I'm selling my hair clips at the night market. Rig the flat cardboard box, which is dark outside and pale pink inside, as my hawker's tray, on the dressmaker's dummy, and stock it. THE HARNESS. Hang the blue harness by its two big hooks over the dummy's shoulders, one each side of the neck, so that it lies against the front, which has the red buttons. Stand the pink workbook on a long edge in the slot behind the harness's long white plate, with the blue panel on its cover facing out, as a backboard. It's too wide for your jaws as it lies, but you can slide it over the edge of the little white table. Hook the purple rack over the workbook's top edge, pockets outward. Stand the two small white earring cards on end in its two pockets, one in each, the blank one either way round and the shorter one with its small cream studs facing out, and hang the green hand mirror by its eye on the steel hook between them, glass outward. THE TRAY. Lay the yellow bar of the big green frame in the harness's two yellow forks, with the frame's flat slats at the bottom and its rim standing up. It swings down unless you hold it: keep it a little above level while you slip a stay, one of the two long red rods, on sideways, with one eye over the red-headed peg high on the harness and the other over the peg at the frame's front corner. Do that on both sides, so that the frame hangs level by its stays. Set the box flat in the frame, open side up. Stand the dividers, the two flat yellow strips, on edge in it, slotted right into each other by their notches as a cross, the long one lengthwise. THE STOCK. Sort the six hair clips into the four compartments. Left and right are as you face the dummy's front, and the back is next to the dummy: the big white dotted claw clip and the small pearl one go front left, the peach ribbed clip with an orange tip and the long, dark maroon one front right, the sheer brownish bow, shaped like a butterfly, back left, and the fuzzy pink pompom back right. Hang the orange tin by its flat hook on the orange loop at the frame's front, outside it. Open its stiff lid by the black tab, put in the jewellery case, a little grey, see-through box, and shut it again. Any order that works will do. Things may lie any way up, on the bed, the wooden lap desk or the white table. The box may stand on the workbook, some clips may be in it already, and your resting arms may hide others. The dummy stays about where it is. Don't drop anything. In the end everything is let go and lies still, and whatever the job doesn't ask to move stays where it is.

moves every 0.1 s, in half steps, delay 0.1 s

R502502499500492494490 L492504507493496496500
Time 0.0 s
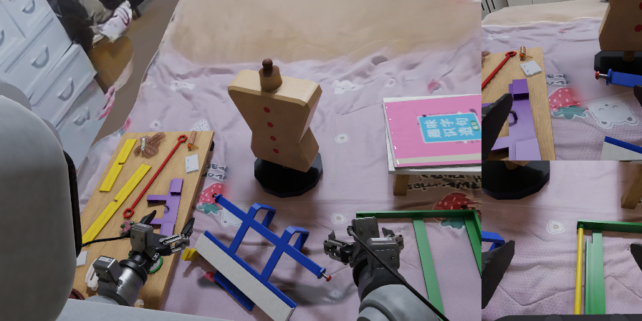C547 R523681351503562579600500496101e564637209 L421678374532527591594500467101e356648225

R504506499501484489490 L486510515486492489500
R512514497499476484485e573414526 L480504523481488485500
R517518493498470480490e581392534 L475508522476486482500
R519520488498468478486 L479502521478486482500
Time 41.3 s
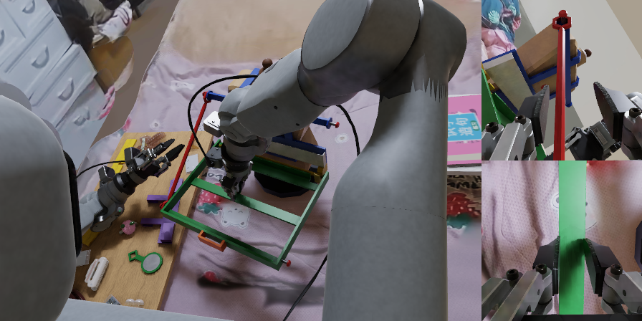C547 R457684384477597511552503585024e525553325 L425659414589465530477410464040e347634317

R498504501
Le500492508
Le500492508
hold
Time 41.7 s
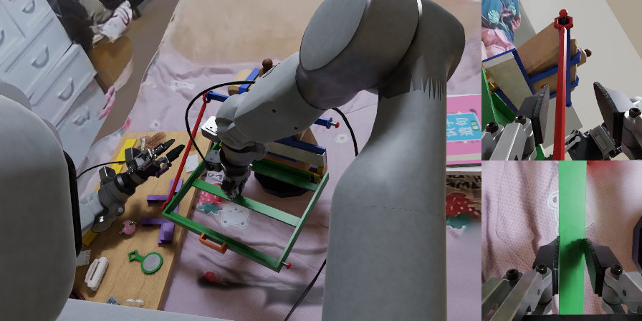C547 R457685384478597514553499585024e524553325 L425660414589465530477410464040e347634318

hold
L496498501
hold
hold
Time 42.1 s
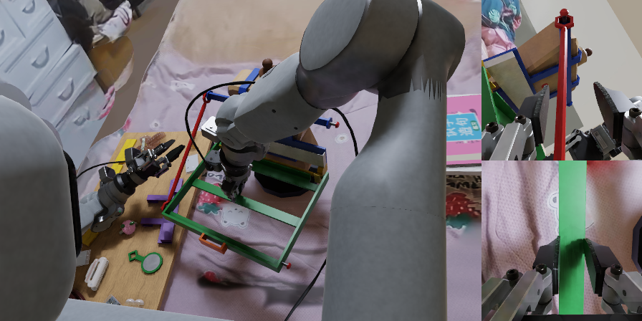C547 R457685384478597514553499585024e524553325 L425660414589466530477409464040e347633318

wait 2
R498498501500500500518
R500498500500500500518
R500500500500500500516
R504502501500500500505
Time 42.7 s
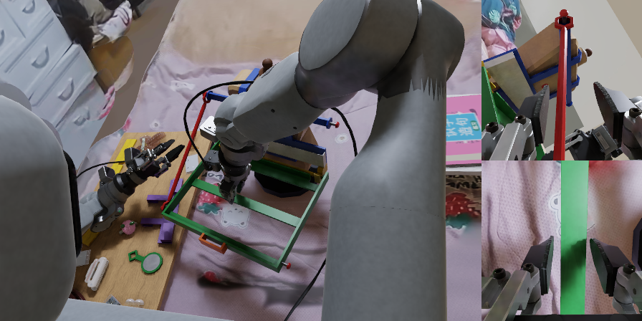C547 R456684384478597514552499585039e524553325 L425660414589466530477409464040e346633318

R504502501
R504502501
R507502502
R512476499
R517448495
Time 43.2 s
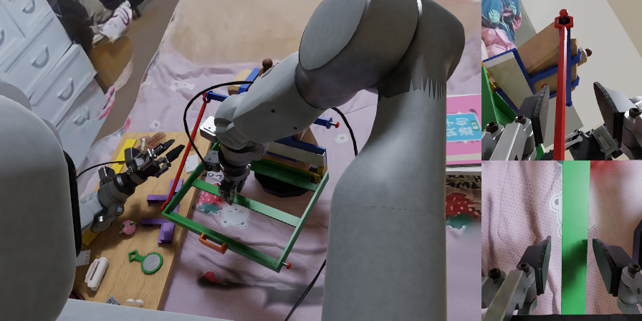C547 R456684383478596514552499586041e525552324 L425660414589466530477409464040e346633318

R538448489499506498500
R559466480498508499500
R556484479498508499500
R558494479498510499500
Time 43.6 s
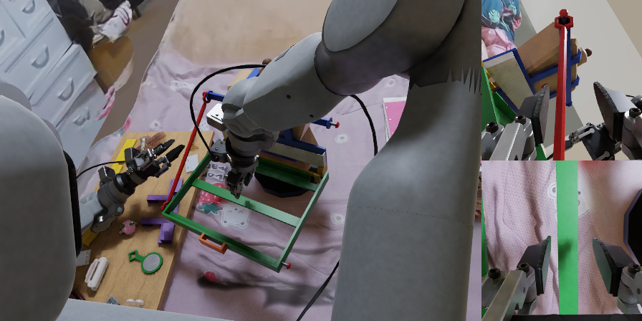C547 R463675381479597514555500584041e531545319 L425660414589466530477409464040e346633318

R565500474498510499500
R578504475497512497500
R553502482498508499500e509476481
R551502481498510499500e503474480
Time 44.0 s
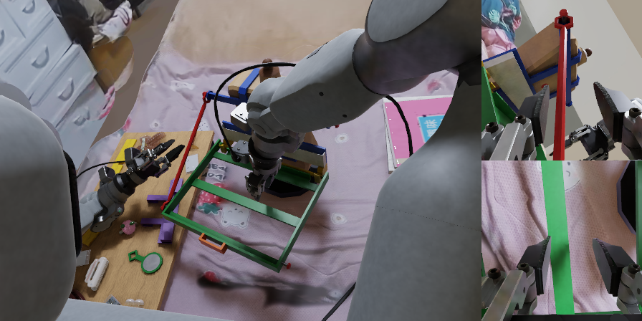C547 R475674376480597514560501580041e538542314 L425660414589466530477409464040e346633318

R567502478497512497500
R578504475497512497500
R553502482498508499500
R551502483498510499500e504480480
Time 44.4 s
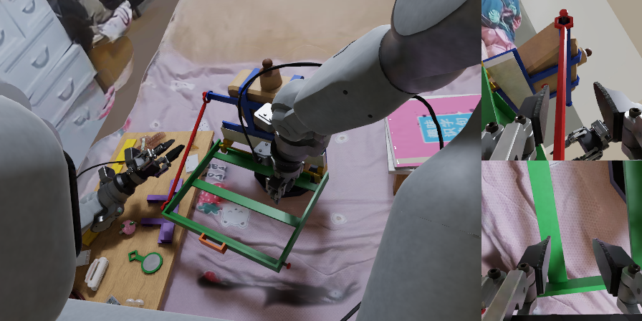C547 R488674372482597514566502575041e542538308 L425660414589466530477409464040e346633318

R562504477498512499500e503474476
R577506473497514497500
R554504480498510499500
R553504482498510499500
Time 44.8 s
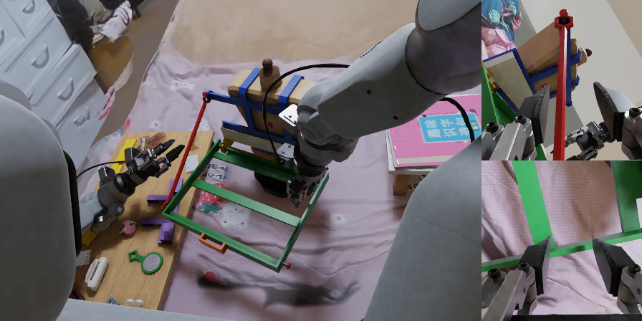C547 R498675368483598513571503570041e544535304 L425660414589466530477409464040e346633318

R564504477498512499500e504482478
R575506472497514497500e503478476
R554504480497510497500
R553504480498510499500
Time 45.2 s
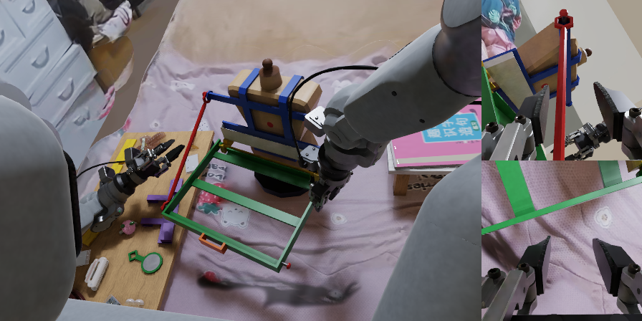C547 R510676364485598513576503565041e547532300 L425660414589466530477409464040e346633318

R564504477498512499500
R575508472498516499500e510488478
R551506481498512499500e495486489
R554506478495510497500
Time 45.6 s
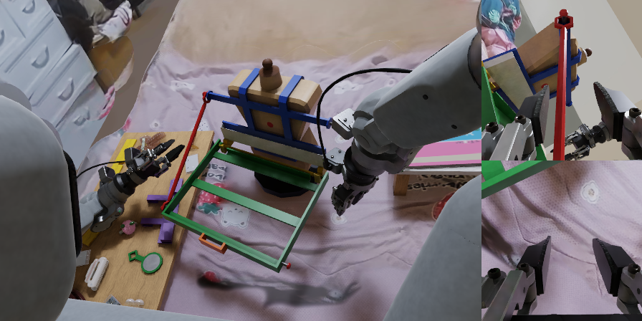C547 R521676360487598513581503558041e550531295 L425660414589466530477409464040e346633318

R562506476496512499500
R576508473498516499500
R553506482498512499500
R552508478498512499500e503496491
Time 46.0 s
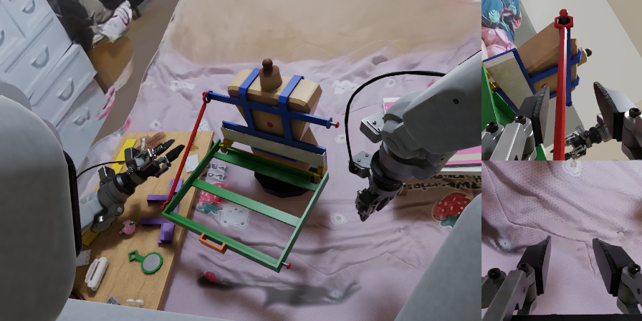C547 R532678355488599512586504551041e553530292 L425660414589466530477409464040e346633318

R563508475497514497500e505496488
R576510469497516497500
R551508481498512499500
R553510482498514499500
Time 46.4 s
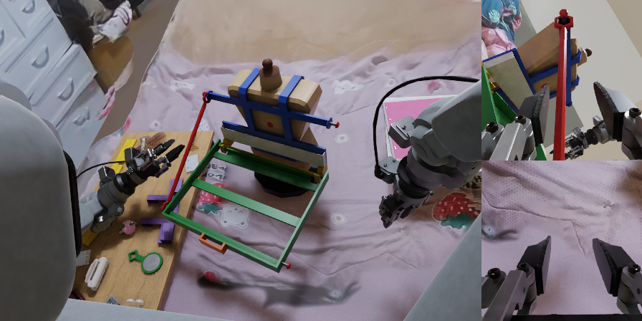C547 R544679350490599511590504543041e555530289 L425660414589466530477409464040e346633318

R562510477498516499500
R576514469495518497500e514504490
R553508480497512497500e502500499
R553510480497512497500
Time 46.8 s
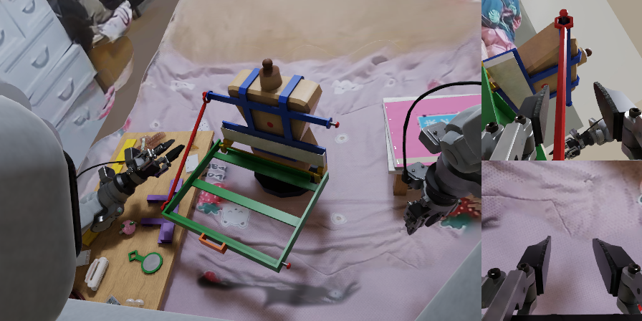C547 R554681345492599510594504534041e558531286 L425660414589466530477409464040e346633318

R563514475498516499500
R574518470496520499500
R552512478498514499500
R552514478497514497500
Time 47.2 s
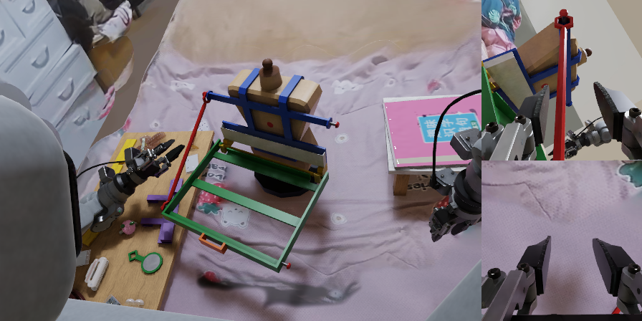C547 R566684340494599508597504524041e561533285 L425660414589466530477409464040e346633318

R560518472495518497500e511512501
R573524466495520497500
R553518474495514497500
R551520475495514497500
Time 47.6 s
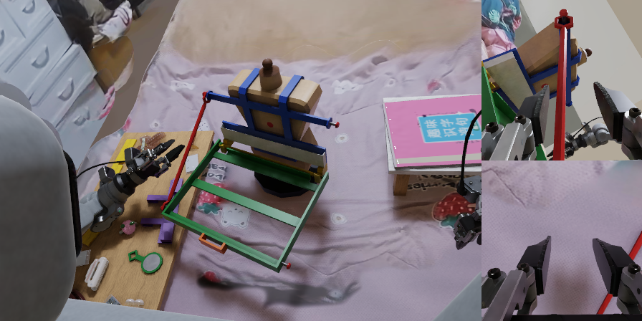C547 R577687335496600506599503513041e564535284 L425660414589466530477409464040e346633318

R559522472495518497500
R570528461495522497500
R550520473498514499500
R548522473495516497500e506516513
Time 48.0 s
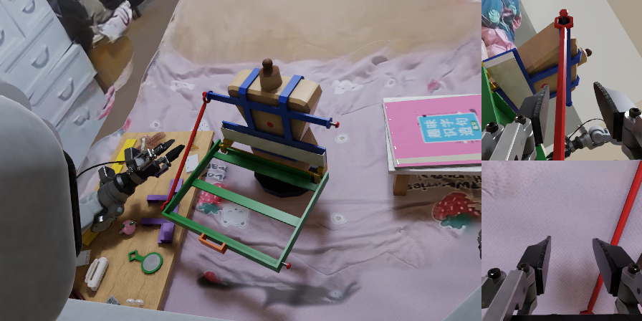C547 R586691331497600505600503503041e566538283 L425660414589466530477409464040e346633318

R550526473495518497500e505520517
R552526470495516497500
R543522475496514499500
R530514483498510499500
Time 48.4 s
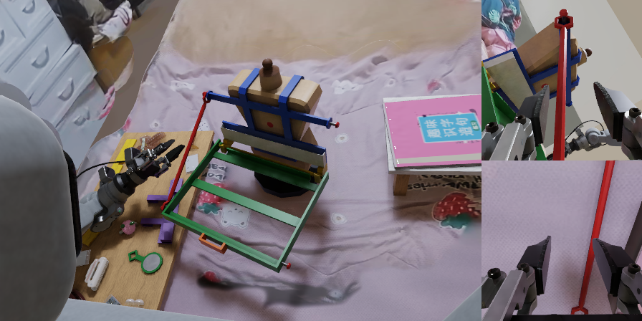C547 R594695327498600503600502492041e568542285 L425660414589466530477409464040e346633318

R525512484498508499500
R523514485498508499500e495508518
R523514485497508497500e494508521
R520510484497506497500
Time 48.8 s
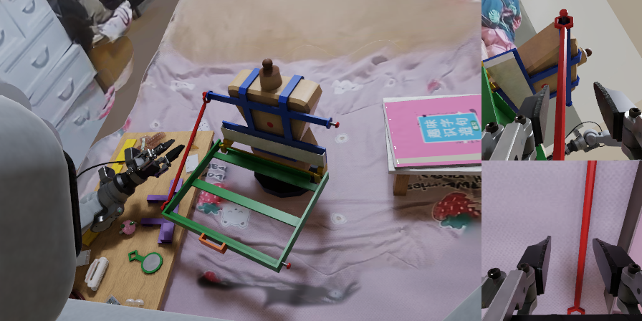C547 R598697325498600502599502486041e569544286 L425660414589466530477409464040e346633318

R517510487
R517510487498506499500
R517510489498506499500e496510516
R517508489e494508516
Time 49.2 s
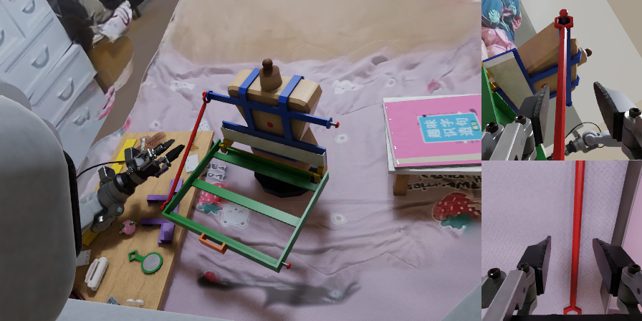C547 R600699323499600501598501482041e569545287 L425660414589466530477409464040e346633318

R512506490
R507504494
R505502496
R505500496
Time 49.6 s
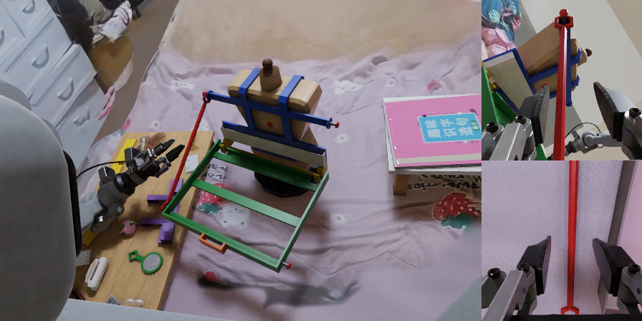C547 R601700322500600501598501482041e568546289 L425660414589466530477409464040e346633318

R505500496
R505500496
R504500499
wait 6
R501522496498502501490
R501544496496502499490
R499550496498500499492
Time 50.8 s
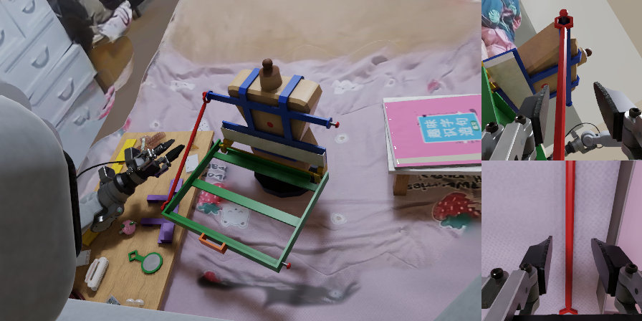C547 R602704321500600499598500481033e569548290 L425660414589466530477409464040e346633318

R498542501
R500538500
R500538500
R500526500
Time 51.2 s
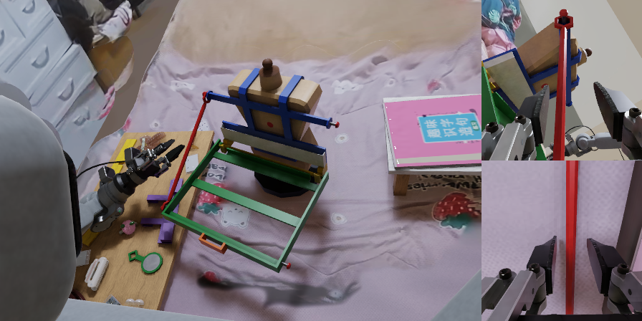C547 R602711322500600499598500481031e571554293 L425660414589466530477409464040e346633318

R500516500
R501506504500500500469
R501502502500500500469
R501500502500500500480
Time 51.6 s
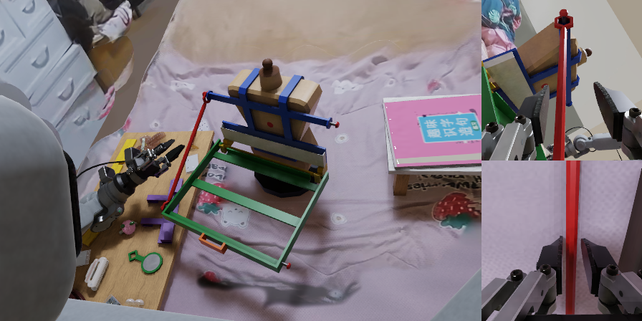C547 R602714321500600499598499481015e571557294 L425660414589466530477409464040e346633318

R498500501500500500491
R498500501500500500491
R498500501500500500491
R498476501
R498454501
R501442504
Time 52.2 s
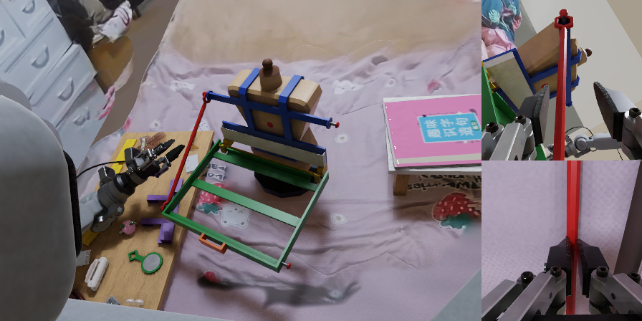C547 R602709321500600498598499481010e570554293 L425660414589466530477409464040e346633318

R501444502
R500466500
R498488501
hold
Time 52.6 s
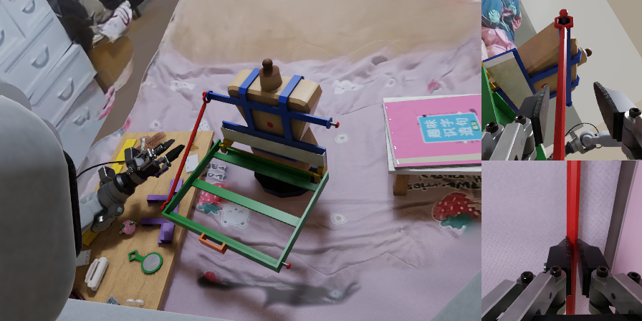C547 R602702322500600498598499481010e569548291 L425660414589466530477409464040e346633318

hold
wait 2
L475502485501494504500
L452506471501488510500
L436508461501486512500
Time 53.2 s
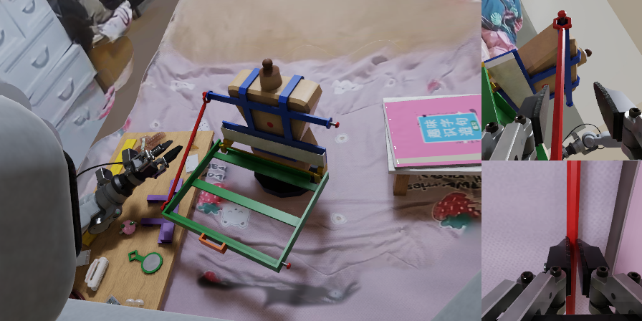C547 R601702321500600498598499481010e569548290 L422660412589468533481409463040e343631315

L441504457503488512500
L445504456501490512500
L464502471500494506500
L464500471500494508500
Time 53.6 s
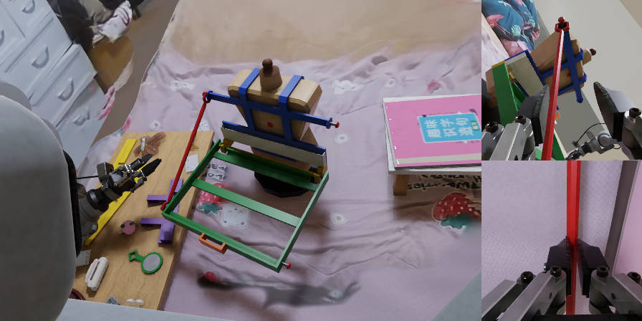C547 R601702321500600498598499481010e569548290 L409661405588475540492409460040e331623304

L454498466503490512500
L434498461502488514500e456452444
L464500471500494508500e474472462
L464496471503494510500
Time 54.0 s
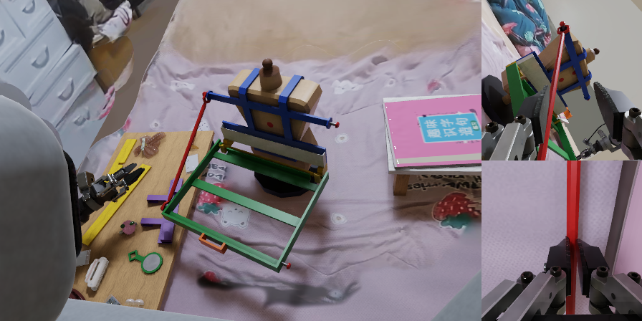C547 R601702321500600498598499481010e569548290 L399661399587481546502409458040e324615296

L452492464504490513500
L436494461503488516500
L466498470501496510500
L468498468499496511500
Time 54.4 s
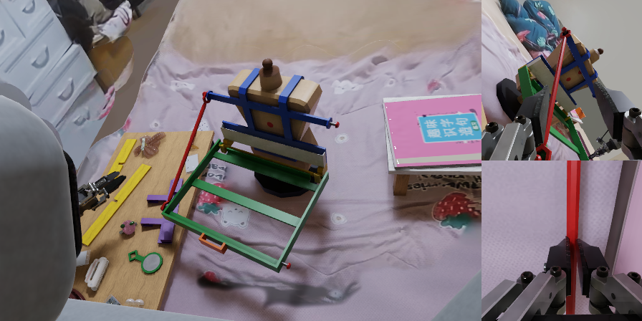C547 R601702321500600498598499481010e569548290 L389660393585488551513411456040e318604290

L453490462502494514500
L439490457503492518500
L464494471501496512500
L466492470500496513500
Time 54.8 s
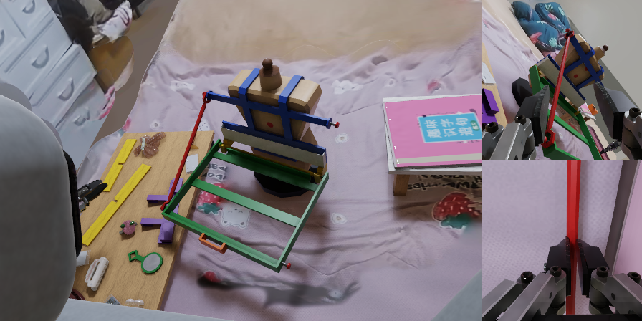C547 R601702321500600498598499481010e569548290 L380657387583495555524414455040e316592285

L454484466503494518500
L442482459504494522500
L466488470501496512500
L467486472500498513500
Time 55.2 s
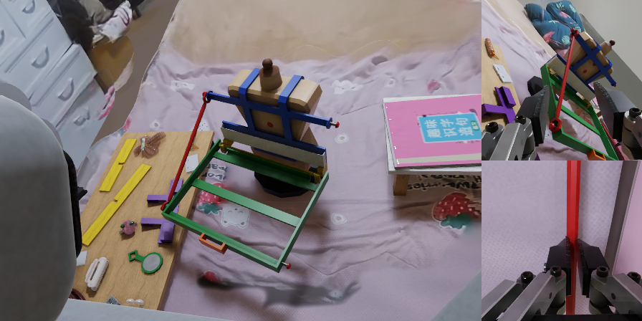C547 R601702321500600498598499481010e569548290 L369654380581504559537419454040e315577281

L457478467503498518500
L442470465505496524500
L465482475502498514500
L460470472504498522500
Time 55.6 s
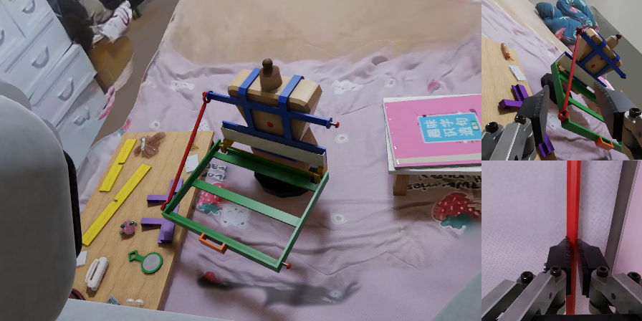C547 R601702321500600498598499481010e569548290 L361649375579512560547425453040e317566279

L444454465507500531500
L434440467508502539500
L446440472507504538500
L460438485508506535500
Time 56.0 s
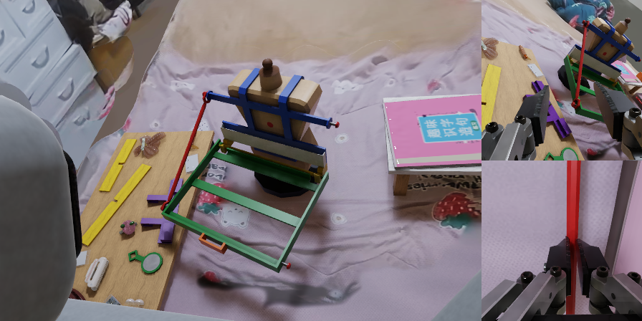C547 R601702321500600498598499481010e569548290 L350640369575526561562440449040e322550274

L467438493508508535500
L482438503510512535500
L489438512510514535500
L504446520508518533505
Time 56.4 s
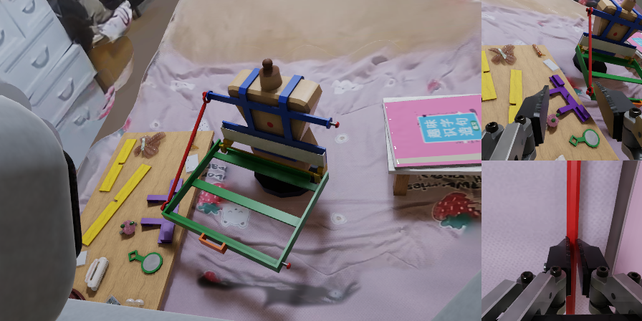C547 R601702321500600498598499481010e569548290 L343627368570542558571461441040e330536269

L512450526508520533505e523472487
L523458535509522531500e515482495
L533458542510524528500
L545470545508526527500
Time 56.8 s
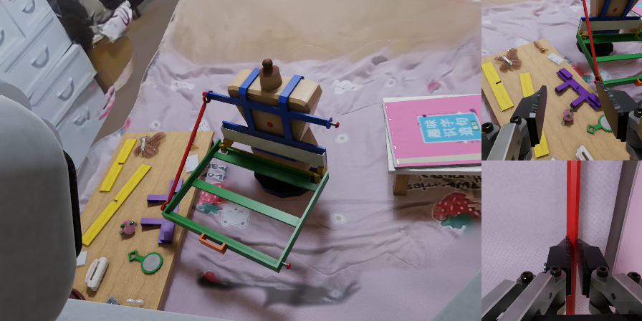C547 R601702321500600498598499481010e569548290 L347618374567556549567483428045e335529269

L552480547506528527500
L534490530505516515500
L538496528503516512500e500502521
L550506533503522516500
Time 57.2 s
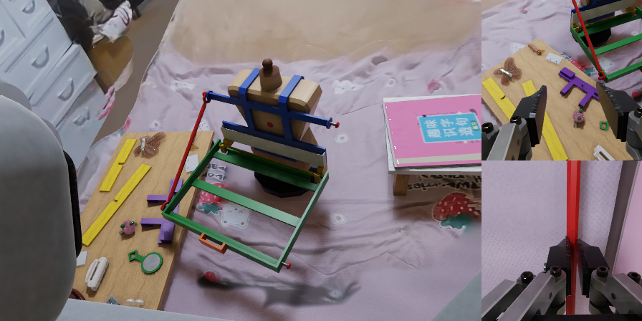C547 R601702321500600498598499481010e569548290 L354616380565563542558494419045e338527274

L550500535504520513500
L549508531503520512500
L553516532501522512500
L560518534501522510500
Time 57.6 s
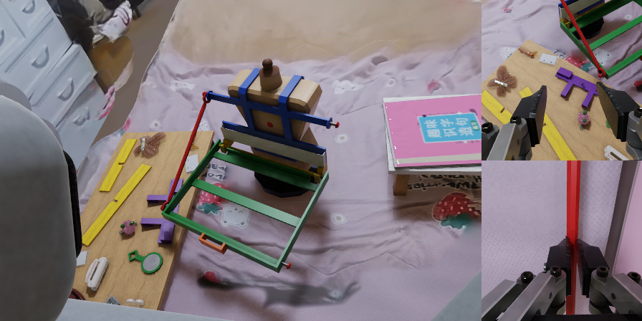C547 R601702321500600498598499481010e569548290 L364617386564569533546500411045e339527282

L559522530503522510500e503514551
L560526528503524510500e503516551
L564528527502524506500
L541518519501514504500
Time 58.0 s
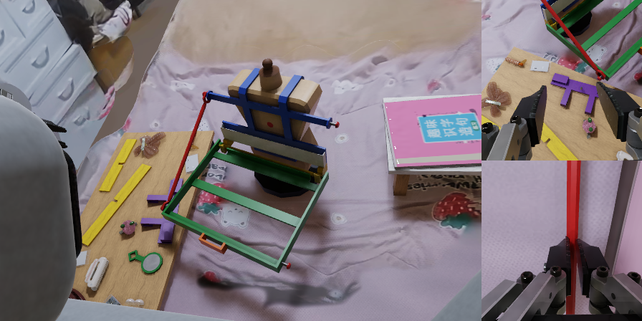C547 R601702321500600498598499481010e569548290 L377622392564573523530504405045e340529292

L540522515499514504500
L549530519500518506500
L561538517500522506500
L539526513499514504500
